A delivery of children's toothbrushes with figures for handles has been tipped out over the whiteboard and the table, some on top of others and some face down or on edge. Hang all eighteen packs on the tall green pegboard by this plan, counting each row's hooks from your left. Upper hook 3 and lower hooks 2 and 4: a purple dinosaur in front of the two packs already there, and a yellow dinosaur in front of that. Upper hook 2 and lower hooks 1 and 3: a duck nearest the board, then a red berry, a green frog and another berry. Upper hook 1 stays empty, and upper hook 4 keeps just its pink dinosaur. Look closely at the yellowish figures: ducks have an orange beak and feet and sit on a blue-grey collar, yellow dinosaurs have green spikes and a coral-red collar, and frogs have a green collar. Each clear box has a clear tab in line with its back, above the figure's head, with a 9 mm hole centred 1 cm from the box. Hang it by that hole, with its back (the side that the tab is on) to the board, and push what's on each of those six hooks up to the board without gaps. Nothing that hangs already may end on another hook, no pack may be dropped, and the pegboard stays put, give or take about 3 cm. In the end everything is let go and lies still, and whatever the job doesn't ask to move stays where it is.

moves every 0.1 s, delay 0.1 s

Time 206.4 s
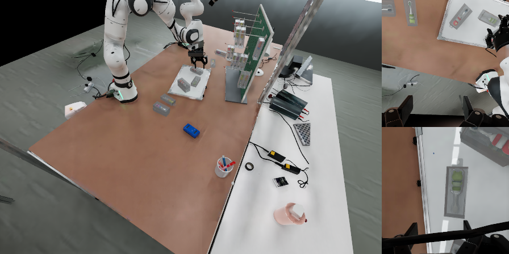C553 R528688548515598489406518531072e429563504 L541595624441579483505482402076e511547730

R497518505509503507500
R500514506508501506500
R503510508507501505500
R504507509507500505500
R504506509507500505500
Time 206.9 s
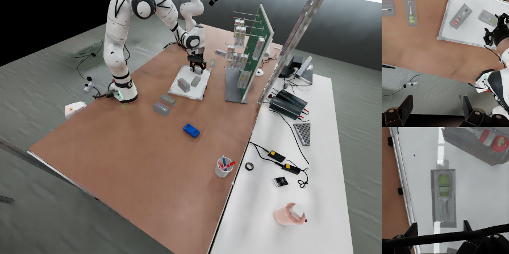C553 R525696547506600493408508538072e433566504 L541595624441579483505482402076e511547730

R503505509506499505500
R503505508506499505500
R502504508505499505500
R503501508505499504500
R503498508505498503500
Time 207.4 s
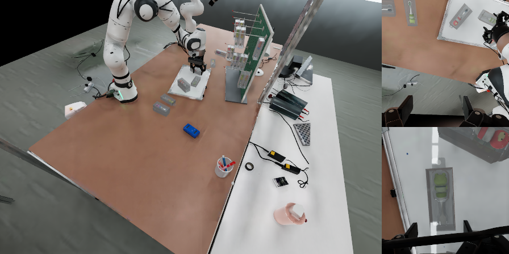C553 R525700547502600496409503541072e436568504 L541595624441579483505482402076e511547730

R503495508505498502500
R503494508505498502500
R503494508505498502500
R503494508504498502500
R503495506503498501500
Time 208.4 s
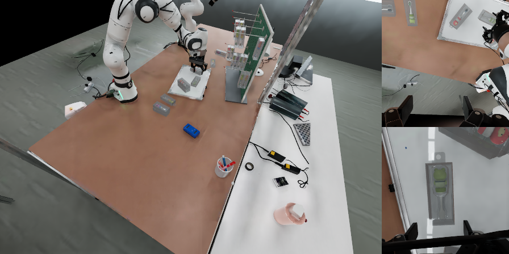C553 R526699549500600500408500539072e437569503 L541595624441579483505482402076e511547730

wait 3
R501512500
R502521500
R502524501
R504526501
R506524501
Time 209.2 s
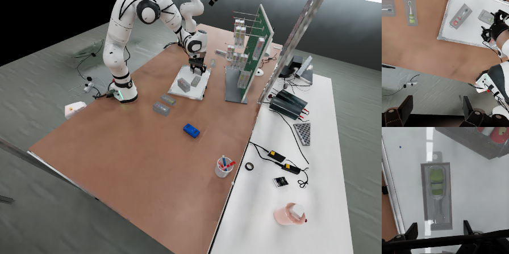C553 R525704549498600500408498539072e439570503 L541595624441579483505482402076e511547730

R507521500
R507518499
R507514499500499497500
R507512499499499497500
R506509498499499497500
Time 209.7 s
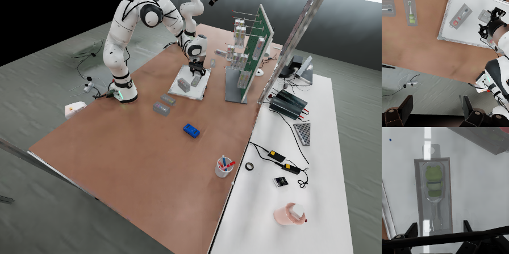C553 R525711550497600501408497540072e442574504 L541595624441579483505482402076e511547730

R506509498499499497500
R507509498499499496500
R507509498499499496500
R506508498499499497500
R506505497498499497500
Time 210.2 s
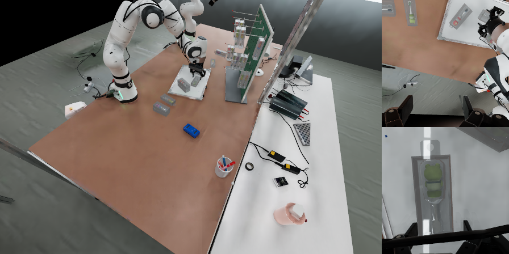C553 R525713550497600501408497540072e443576505 L541595624441579483505482402076e511547730

R506503498498499497500
R506502498498499496500
R506501497498499497500
R505502497498499497500
R504502498498499497500
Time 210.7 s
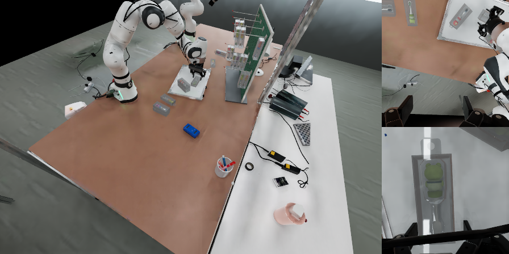C553 R525714550497600501408497540072e444576505 L541595624441579483505482402076e511547730

R503502499
R501501500499500498460
R500500500500501499460
R499500499500501500460
R498499499500501500460
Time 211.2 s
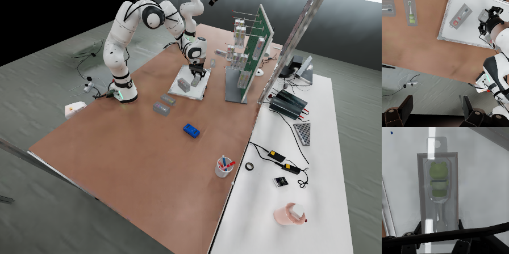C553 R527715550500600500407500538050e444576506 L541595624441579483505482402076e511547730

R498500499500501500460
R498500499500501500460
R497500499500500500460
R497500499
R497500499
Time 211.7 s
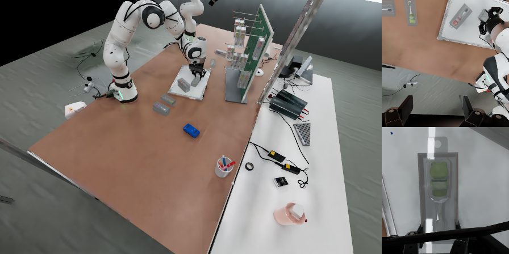C553 R527715550500600500408500539046e444576506 L541595624441579483505482402076e511547730

R497500499
R497500499
R497500499
R497500499
R497500499
R497500499
R497500499
R497500499
R497500499
R497500499
R497489499 L495498486497497496500
R497477499 L491495472495494492500
R497470499 L487494463493493489500
R497457499505497501490 L479494461492492488500
R495448500509494501490 L475496462491492487500
R493444499513492502490 L475498464491492487500
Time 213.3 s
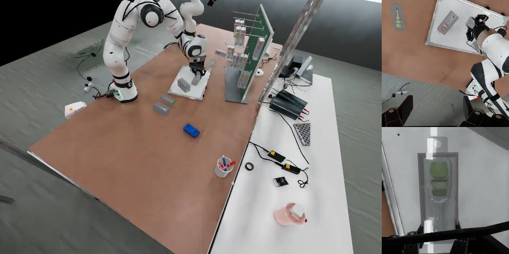C553 R528709550502600501407502538046e442574504 L537593613450583474510476403076e509547731

R492442498516490501490 L473499466490492486500
R491443498517490500490 L473499468490491485500
R490450500516490500490 L477499473491492486500
R490452503517490498490 L477498475491492485500
R490453505519490496490 L478497474490491484500
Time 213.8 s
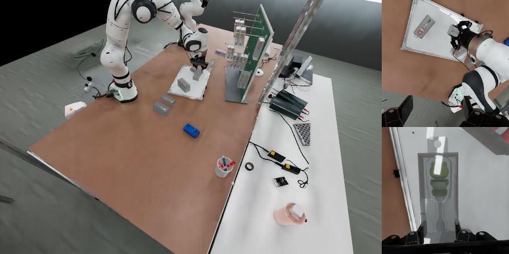C553 R528692550503598519404497529046e435565495 L526592598465585460515463409076e504548735

R492459505517491496490 L482498479491492486500
R493458504517492494490 L480498477490492485500
R494456504518492492490 L480498476490491484500e476505508
R495461505516493492490 L484498479491492486500e478504505
R495459504516492490490 L484502477491491485500
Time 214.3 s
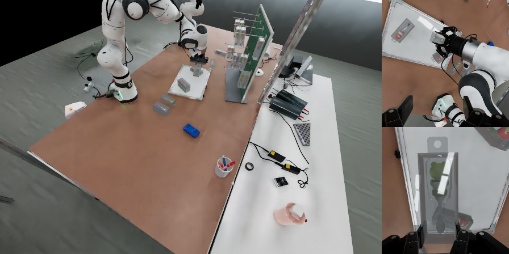C553 R526679552505592540402497519046e428560489 L515590587482582446518449416076e499549738

R495457505517492489490 L488506473490490483500
R496463506515493490490 L495506478492491485500
R496461505516493488490 L500505488495494489500
R494457506518493487490 L507502496498497493500
R493453508520491484490 L513499500499498495500
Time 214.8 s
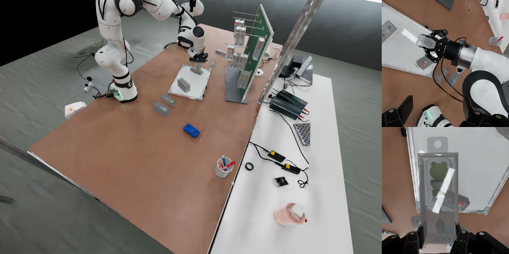C553 R526669553512582557401506512046e421556486 L507592578497577437518438423076e493550737

R492450507520491483490 L513498502500498495500
R491449508520491481490 L511499502500499495500
R491448509520491480490 L510499502500499495500
R491449510520491479490 L507498502500499496500
R492449510520491478490 L504499502
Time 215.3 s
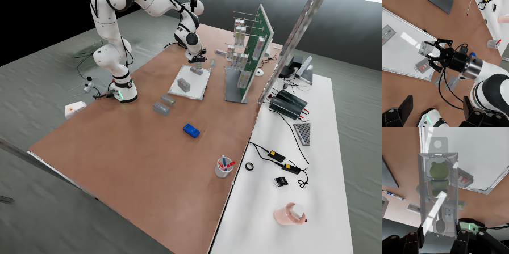C553 R523658554520563575403523506046e413552486 L509592578500577437518438424076e492550737

R493450510521492477490
R494450510521492476490
R494450509521493476490
R495449508520493475490
R495449507520494475490
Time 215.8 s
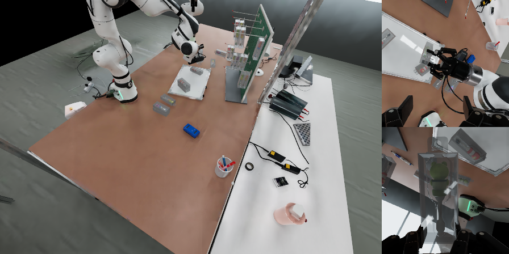C553 R519647557523540589410543504046e408550487 L510591578502577437517437424076e491550737

R495449507521494474490
R495449507521495474490
R496449506522495474490
R496450506522496474490
R497451505523496474490
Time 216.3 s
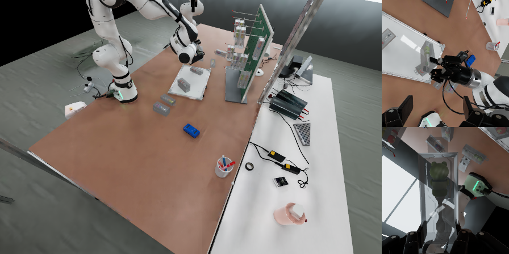C553 R513637560520515597422563507046e408550486 L510591578502577437517437424076e491550737

R498453505524497475490
R500455504526498475490
R500456503527499476490
R501456502528499476490
R500457501529501477490
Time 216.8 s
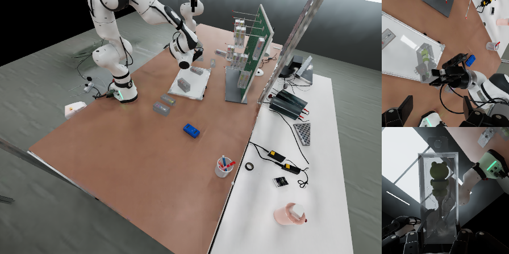C553 R506627563512490599438577516046e413552482 L510591578502577437517437424076e491550737

R501456500530502477490
R502456499530503478490
R502456499531504479490
R502455500531506480490
R501455502531507480490e535524486
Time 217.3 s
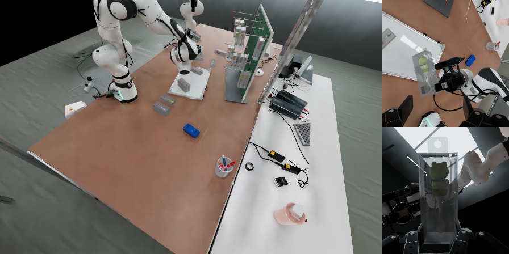C553 R499619565503461592454581536046e422557475 L510591578502577437517437424076e491550737

R501456502530509482490
R503458502528510484490
R507463500524510487490
R510465498521510489490
R513467496518510490490
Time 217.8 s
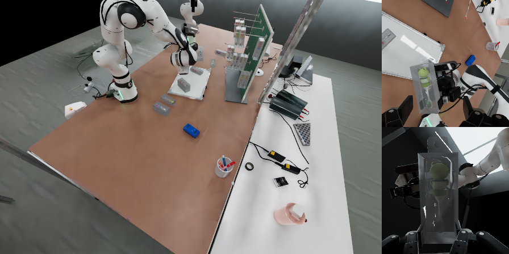C553 R492611568498438579467575558046e430563472 L510591578502577437517437424076e491550737

R514468495516510491490
R514470494515510492490
R514471495514510493490
R514472495514510493490
R513472495514510493490
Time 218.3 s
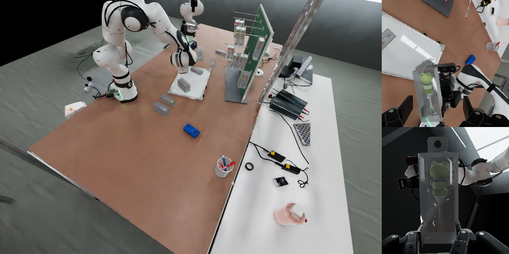C553 R490606569497431572473570566046e433565472 L510591578502577437517437424076e491550737

R514475495512509494490
R516478494511508495490
R517481493509508496490
R518481492509508496490
R518481493508508496490
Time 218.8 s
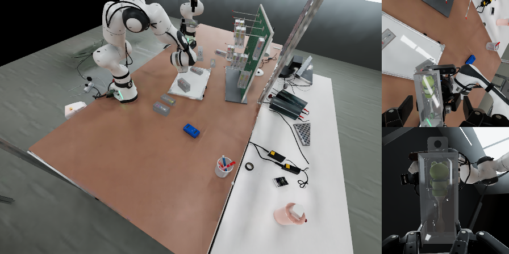C553 R489604569497428569476568570046e434565472 L510591578502577437517437424076e491550737

R518481493508508496490
R514485495507506497490
R509491497505503498490
R505496498503502499490
R502499499
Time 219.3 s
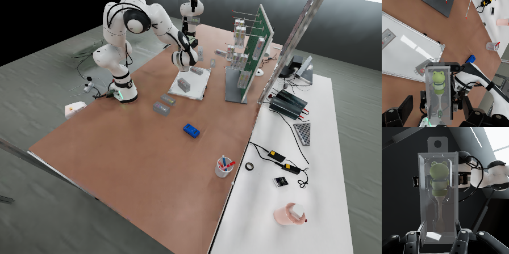C553 R493600567499423564483563575046e434566472 L510591578502577437517437424076e491550737

hold
hold
R498500501
R498500501
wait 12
L500510493
L501520487
L501530481
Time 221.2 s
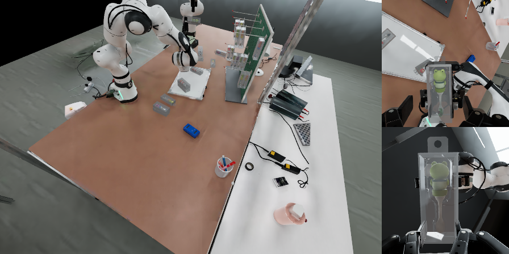C553 R494600567499422563483562577046e436567471 L510592578502577436517437424076e492550737

L500536478
L500532481
L501527482
L502522484
L502519485
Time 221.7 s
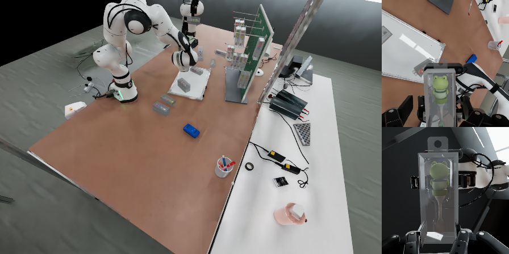C553 R493600567499423563483563576046e435567472 L510601572501577436517437424076e494549731

L502517487
L503515488
L504514489
L504511491
L504511491
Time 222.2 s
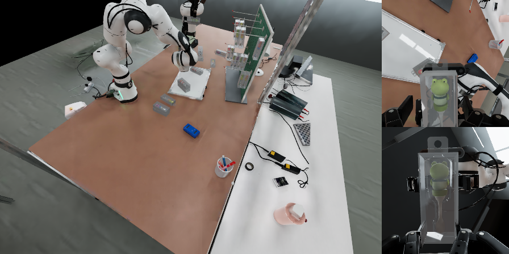C553 R493600567499423564483563576046e435567472 L509605569500577436516437424076e496548727

L504511491
L504511491
L504509492
L504507494
L504505495
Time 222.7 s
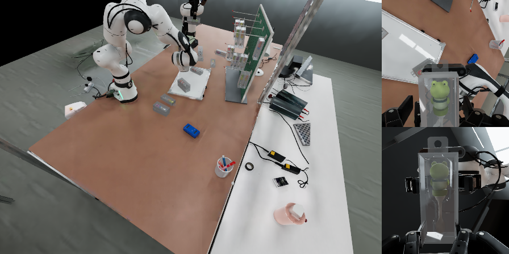C553 R494600567499423564483563576046e435567472 L509607568501577436516437424076e497548725

L504504495
L504504495
L503504496
L502503496
L501501497
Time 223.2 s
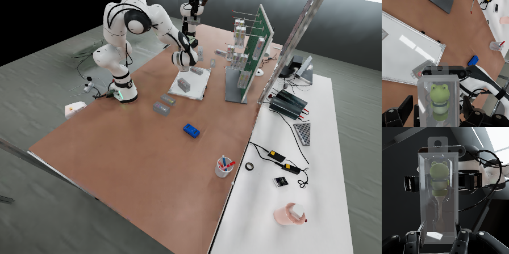C553 R494600567499423564483563576046e435567472 L510608567502577437517437424076e496548724

L500499498500500501460
L499498499499500501460
L499498500499500500460
L499499500500500500460
L499500501500500500460
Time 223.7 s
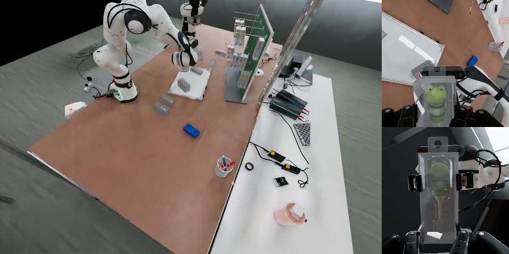C553 R494600567499423564483563576046e435567472 L511608566502577436517437424047e497547724

L499500501500500500460
L499500501500500500460
L499500501500500500460
hold
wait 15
R500499500500500500530
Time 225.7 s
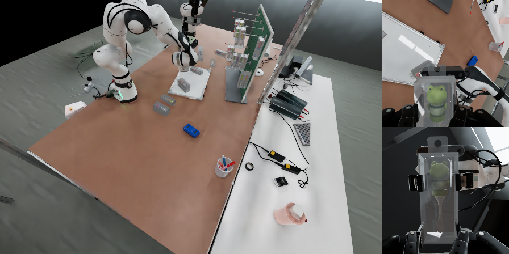C553 R494600567499423564483563576046e435567472 L511608566502577436517437424046e497547724

R500499500500500500530
R500499500500500500530
R500500499500500500522
R500502498499500500509 L503500501
R500502498 L505500501
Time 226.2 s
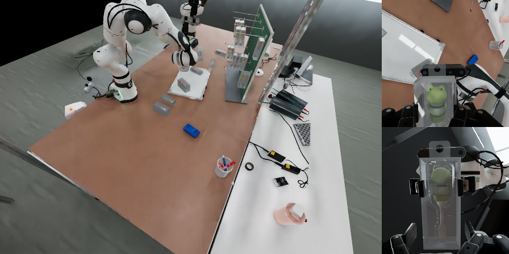C553 R494599568499423563483563576076e435567472 L509608566501577436517437424046e497547724

R499502498 L505500501
R499502499 L505500501
R499502499 L504500501
R498502500 L503500501
R498502500 L502500501
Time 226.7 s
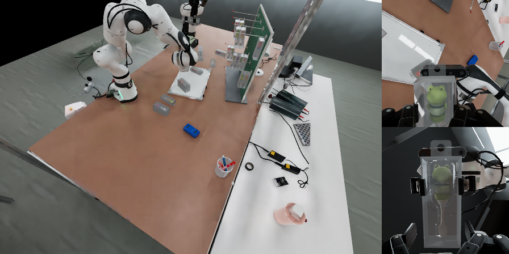C553 R494599567499423563483563576077e435567471 L510608566502577436517437424046e497547724

R498502500 L502500501
R498512492
R498521484
R498532476 L500493507
R498538470 L499487512
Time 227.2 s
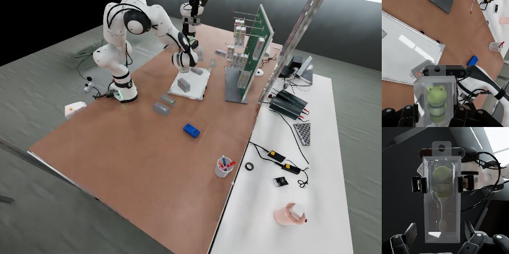C553 R494602565499424565483564575077e435567471 L510608566502577436517437424046e496548724

R499533473503499500500 L499485514
R498532478499501496500 L513483514503500493490
R498531482494503492500 L526484512505499486490
R498523488494503491500 L527488508505499486490
R499521491492502490500 L534490502506498487490
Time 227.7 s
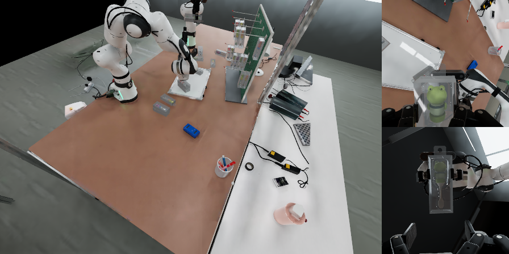C553 R493613556499428570487569571077e437570467 L515604570508578438513437423046e494548727

R498522495489500489500 L537493498508498487490
R497524497487499488500 L543494495509498486490
R498518499490499490500 L530494493507499491490
R497519498489498489500 L531495489508500491490
R494522498487497487500 L533498486510501490490
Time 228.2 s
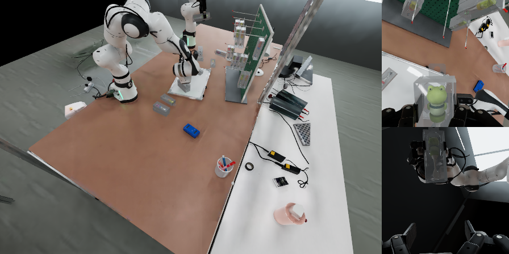C553 R493620552493437577496577563077e436570465 L530602572525580445504442418046e493548725

R494524498487497486500 L534499484511501489490
R495527496485496484500 L538500482512501487490
R495530495484494481500 L541500482513501485490
R495532494484493479500 L539500483512501482490
R496533494484491477500 L537500483512501480490
